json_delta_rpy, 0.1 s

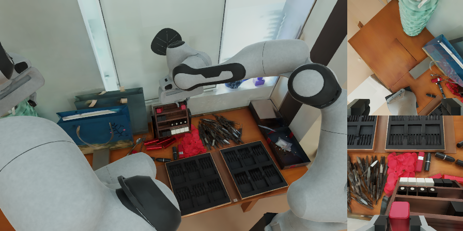R 457 134 207, -16 -12 -98, -37 93 -5, 20. L 102 562 507, 0 0 -100, 91 -41 0, 78. Camera -259 118 965, 65 5 -76, 8 -100 0

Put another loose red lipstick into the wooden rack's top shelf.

{"right": {"position": {"x": 2.2, "y": 0.3, "z": -1.9}, "grip": 0.20}}
